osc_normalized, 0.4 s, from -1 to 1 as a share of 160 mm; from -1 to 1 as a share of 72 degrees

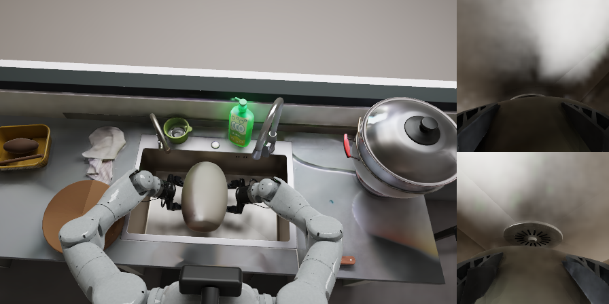R 452 -12 -127, 8 71 -70, -100 5 -6, 79. L 448 158 -123, 10 -59 -80, 99 9 6, 79. Camera -3 -29 1193, 46 1 -89, 5 -100 1

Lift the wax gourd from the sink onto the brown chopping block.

[-0.001, -0.006, 0.055, -0.002, -0.004, -0.003, -1.00, 0.001, -0.008, 0.063, -0.018, -0.010, -0.003, -1.00]
